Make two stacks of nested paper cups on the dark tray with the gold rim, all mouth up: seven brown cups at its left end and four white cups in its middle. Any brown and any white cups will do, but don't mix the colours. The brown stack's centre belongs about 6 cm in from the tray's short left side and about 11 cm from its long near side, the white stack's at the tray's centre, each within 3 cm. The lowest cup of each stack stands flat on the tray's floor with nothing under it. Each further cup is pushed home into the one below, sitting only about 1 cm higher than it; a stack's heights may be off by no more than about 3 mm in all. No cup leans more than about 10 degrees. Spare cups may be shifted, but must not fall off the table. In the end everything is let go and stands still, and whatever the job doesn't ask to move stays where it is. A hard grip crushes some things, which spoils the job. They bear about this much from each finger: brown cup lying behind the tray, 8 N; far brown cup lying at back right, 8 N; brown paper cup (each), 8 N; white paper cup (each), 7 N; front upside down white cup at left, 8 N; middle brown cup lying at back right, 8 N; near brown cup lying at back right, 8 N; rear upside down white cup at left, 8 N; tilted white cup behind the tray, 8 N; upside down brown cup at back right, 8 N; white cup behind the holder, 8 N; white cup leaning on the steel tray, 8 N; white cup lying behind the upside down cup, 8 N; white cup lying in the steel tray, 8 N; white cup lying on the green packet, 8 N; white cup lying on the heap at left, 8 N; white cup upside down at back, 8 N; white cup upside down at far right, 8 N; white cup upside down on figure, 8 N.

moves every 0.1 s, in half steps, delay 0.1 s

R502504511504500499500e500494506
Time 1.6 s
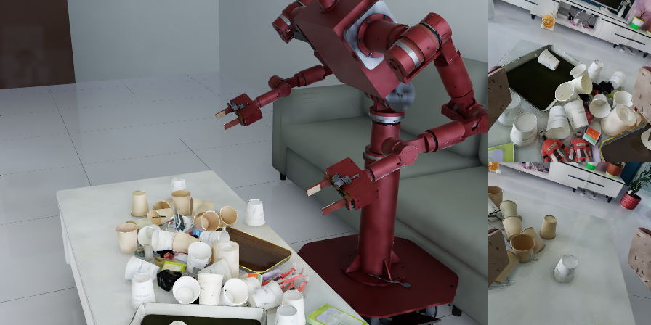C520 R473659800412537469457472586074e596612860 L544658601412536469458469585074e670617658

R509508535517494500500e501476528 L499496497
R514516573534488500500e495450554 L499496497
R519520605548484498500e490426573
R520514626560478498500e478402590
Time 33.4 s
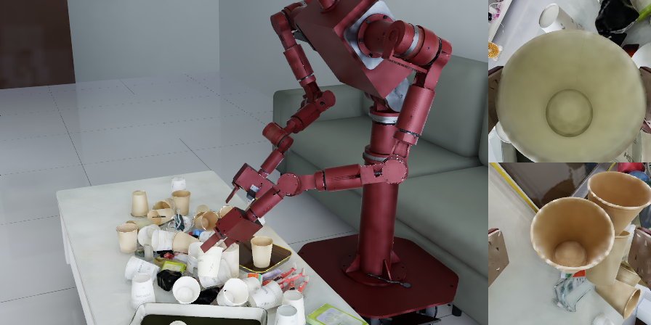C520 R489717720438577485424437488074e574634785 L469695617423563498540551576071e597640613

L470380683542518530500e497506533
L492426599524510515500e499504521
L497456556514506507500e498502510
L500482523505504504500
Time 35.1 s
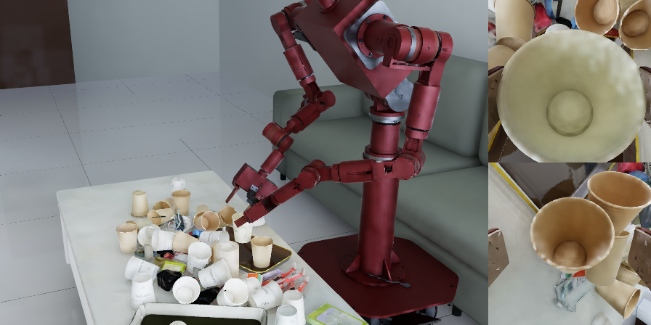C520 R489717720438577485424437488074e574634785 L495709679434564538550501586071e610644631

hold
L500510500
L497518501503498499500
L496522501
L495522502
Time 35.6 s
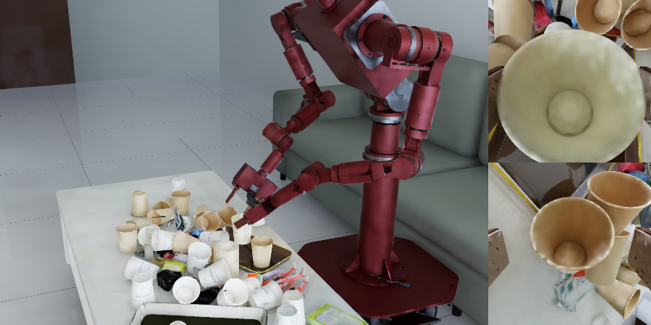C520 R489717720438577485424437488074e574634785 L495711679433564538550500587071e609644631

L495522502501498498500
L495522502
L497524501
L498522499
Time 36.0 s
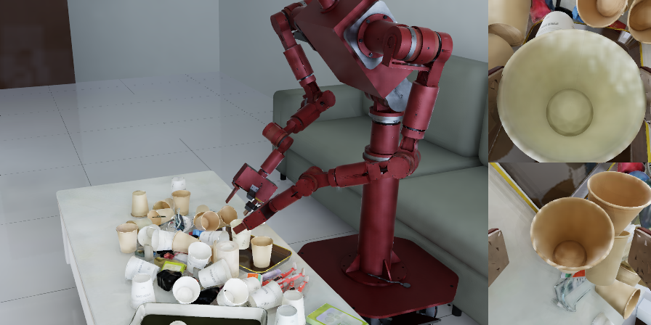C520 R489717720438577485424437488074e574634785 L494716679434564538549499587071e607644633

L497512501
L499508502
L500512500
L500512500
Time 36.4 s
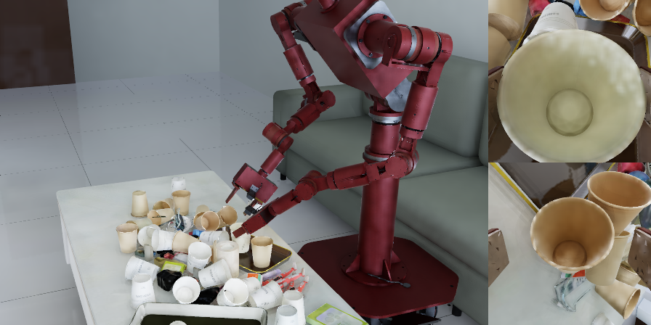C520 R489717720438577485424437488074e574634785 L493719679434564538548499588071e606644633

L500508500
L500504500502500501514
hold
hold
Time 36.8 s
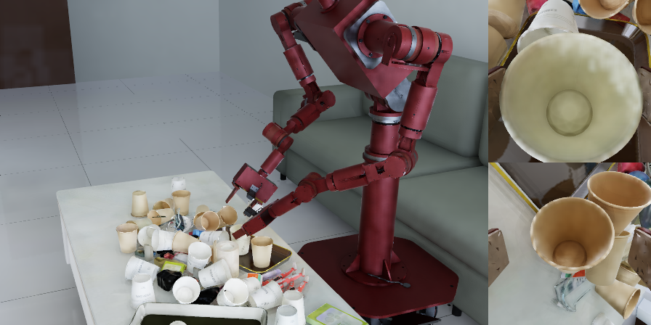C520 R489717720438577485424437488074e574634785 L493720680433564539548498587073e605644633

hold
hold
hold
L503498499
L505496498
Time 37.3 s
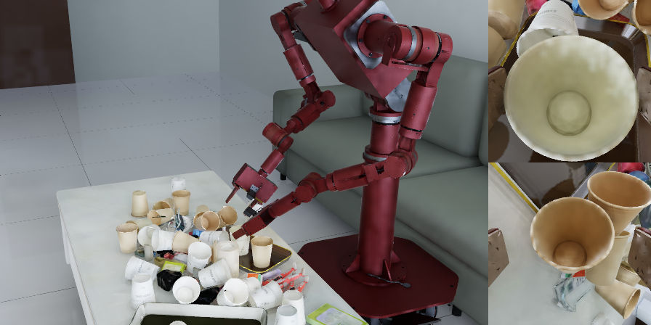C520 R489717720438577485424437488074e574634785 L493720680433564539548498587073e605644633

L506490496
L506482496
L508480496
L510478495
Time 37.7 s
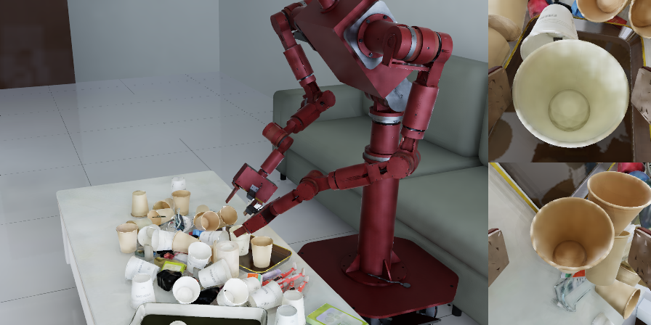C520 R489717720438577485424437488074e574634785 L494717680433564539549498587073e607644632

L510478495
L508478495
L505486498
hold
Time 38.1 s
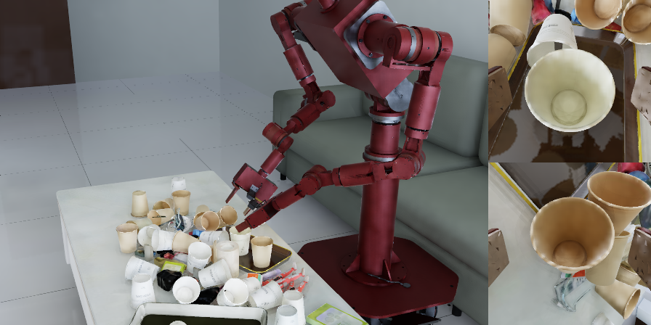C520 R489717720438577485424437488074e574634785 L496713679433564539549498587073e610644631

hold
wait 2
L493488489506490500500e507500505
L477454458526468499500e523500508
L463416414549446501500e539500510
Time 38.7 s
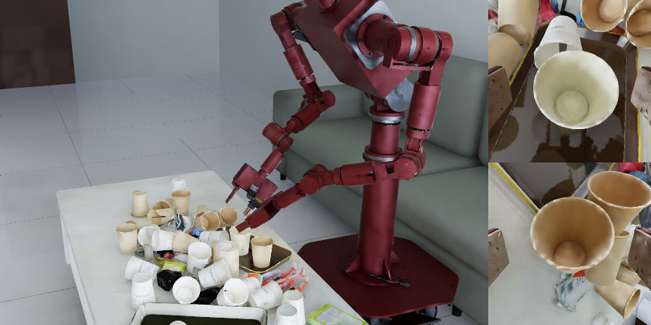C520 R489717720438577485424437488074e574634785 L495710675431562537542493590073e612644631

L462398376561432503500e548500513
L476398355560432505500e550498516
L494416359551442506500e546496514
L504450408530464505500e528498510
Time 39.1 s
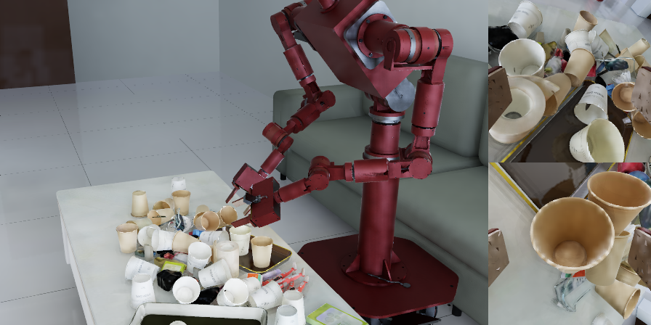C520 R489717720438577485424437488074e574634785 L488690648415547522498454589073e621644633

L505484463510486502500e513498505
L502498494
hold
hold
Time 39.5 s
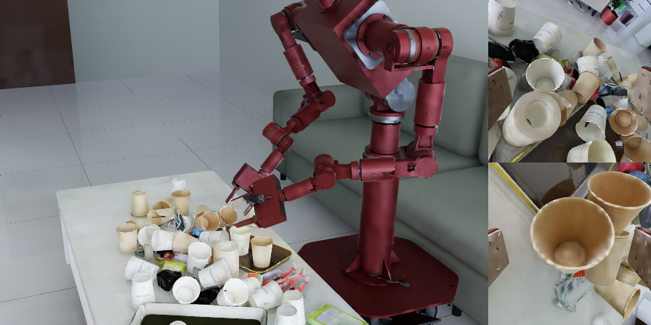C520 R489717720438577485424437488074e574634785 L489685640412544517489446583073e624643634

hold
L501520468505492493500e495502496
L509568388518470479500e484504486
L525612313533448467500e471506475
L545622289543436464500e465506468
L554602322543438471500e467504473
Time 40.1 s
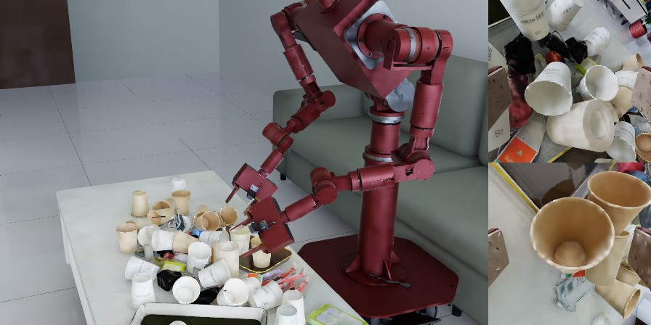C520 R489717720438577485424437488074e574634785 L493702613418558502457436564073e621644631

L540562391529460485500e478502484
L516524457512484496500e490500492
L501504492
hold
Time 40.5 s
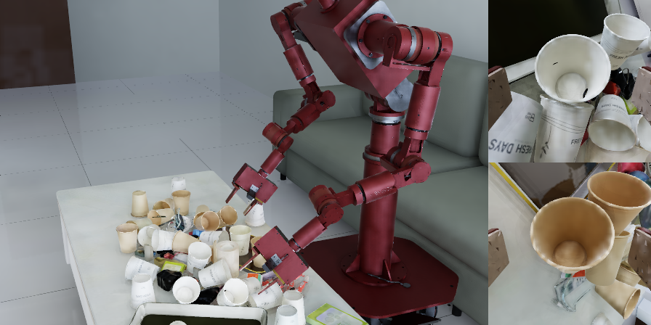C520 R489717720438577485424437488074e573634785 L500714592425566493437433539073e617645628

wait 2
R492508499496502499500
R484516498494502500500
R481518499493502502500e463522527
R481518499492504504500e457524531
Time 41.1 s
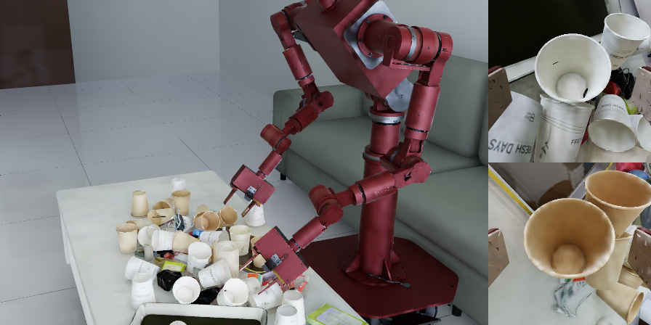C520 R487719720438577483423436491074e571635785 L500714592426566493437433539073e617645628

R478518501494502504500
R482516498
R484516496
R486514497e464510510
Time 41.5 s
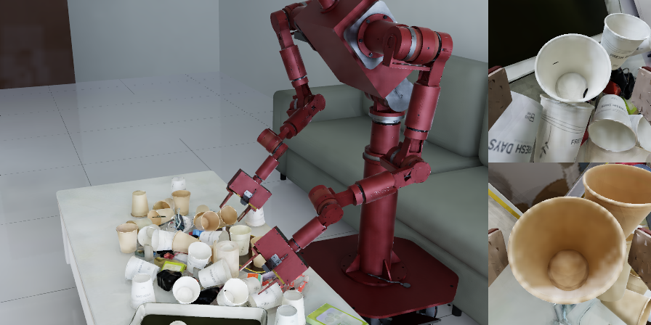C520 R483723720437575481424435495074e564638789 L500714592426566493437433539073e617645628

R490510498e464512517
R490506498
R496504499500500500495
R497502501498500499495
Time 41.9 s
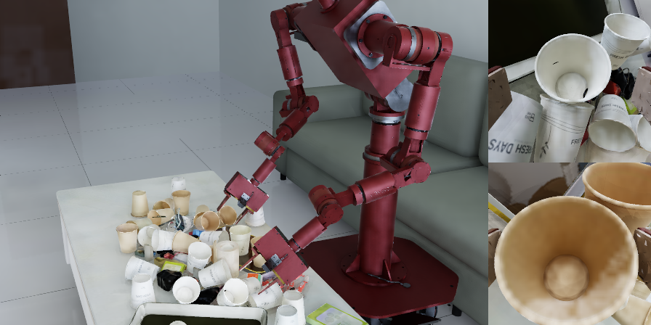C520 R481725719437575481424435495073e559639790 L500714592426566493437433539073e617645628

R500500500498500499495
hold
hold
R502496501500500500509
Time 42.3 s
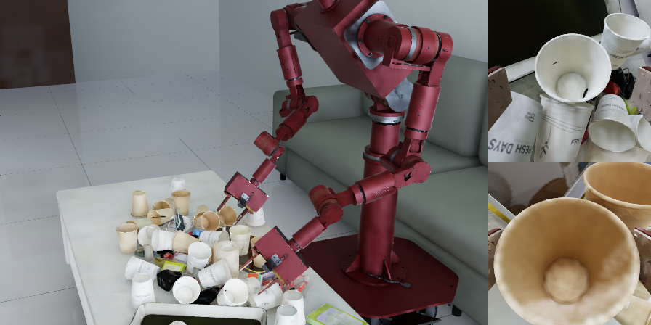C520 R481725719437575481424435495071e559640790 L500714592426566493437433539073e617645628

R502490501
R502484501e489506517
R504482501e488508521
R504478501
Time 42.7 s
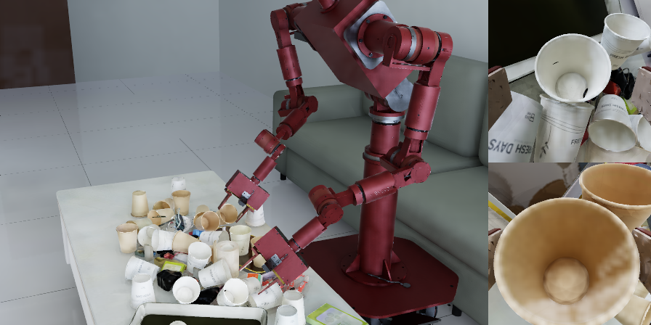C520 R481723719437575481424435496071e559640792 L500714592426566493437433539073e617645628

R504476501
R504476501
R504476501e494504517
R504476501e489506517
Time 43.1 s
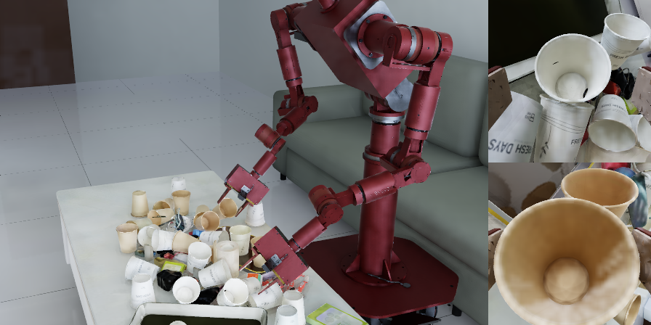C520 R482717719437575480424435495071e559641794 L500714592426566493437433539073e617645628

R500474500
R500474500
R500476500
R502476501
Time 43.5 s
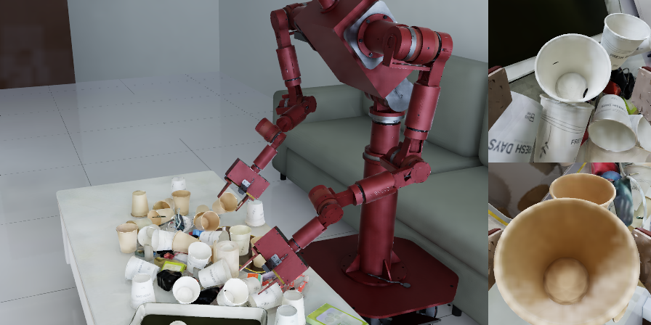C520 R481711719436575480424435496071e558641797 L500714592426566493437433539073e617645628

R500474500e488504510
R500476500e485504512
R498474499
R500474500
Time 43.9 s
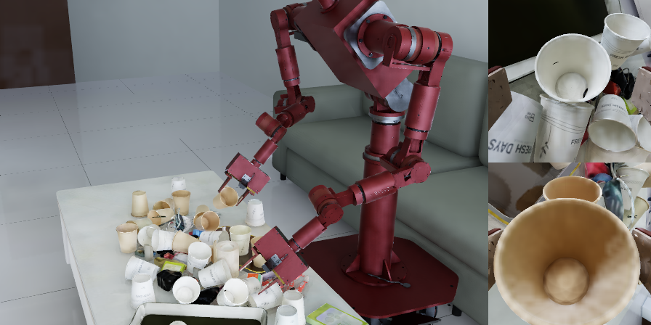C520 R482706719437575481424435496071e557642799 L500714592426566493437433539073e617645628

R500474500
R502476501
R502476501
R501474498e485502505
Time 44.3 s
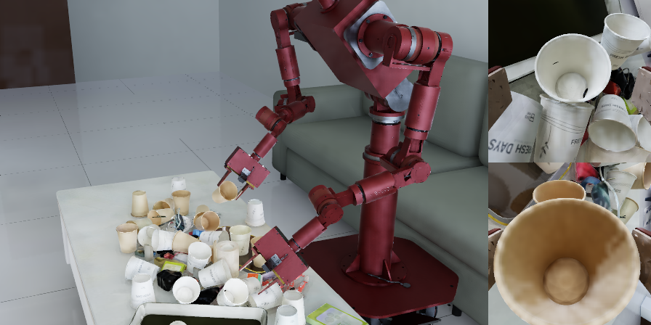C520 R481700719436575481424435496071e557642799 L500714592426566493437433539073e617645628

R501474498e483504507
R497484501
hold
hold
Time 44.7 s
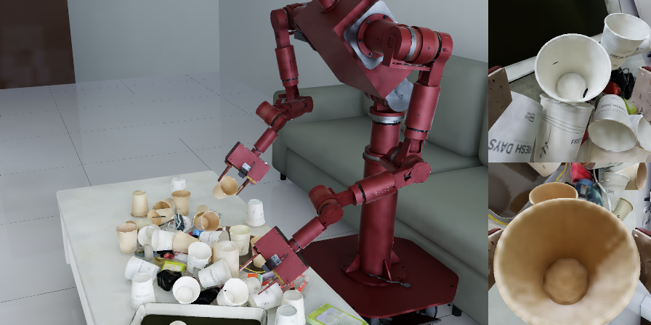C520 R482697719437575481424435496071e555642800 L500714592426566493437433539073e617645628

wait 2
R505502487496498499500e497500497
R517502449485496495500e486500491
R532502407469494485500e474500484
R546496374459492479500e465498479
